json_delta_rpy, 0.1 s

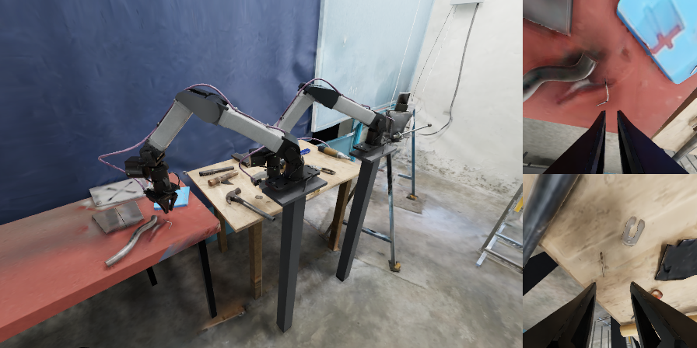R 187 169 48, 1 -3 -100, 87 -49 2, 44. L 295 594 81, 0 0 -100, 32 -95 0, 14. Camera -487 746 646, 69 -52 -50, -60 -80 0

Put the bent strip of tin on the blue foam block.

{"right": {"position": {"x": -0.9, "y": 0.4, "z": -2.2}, "rotation": {"roll": -0.2, "pitch": 0.1, "yaw": 0.6}, "grip": 0.50}, "left": {"position": {"x": -0.1, "y": 0.1, "z": -1.9}, "rotation": {"roll": 0.0, "pitch": 0.1, "yaw": 0.5}, "grip": 0.17}}
